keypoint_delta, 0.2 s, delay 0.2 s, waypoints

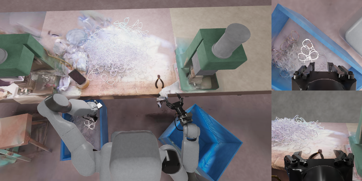R 260 1010 346, -32 25 91, 95 2 32, 88. L -389 1341 216, -17 98 -12, 71 3 -70, 32. Camera 1154, 0 94 35, 100 0 0

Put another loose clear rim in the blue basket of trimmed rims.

L529398508526505522518503526
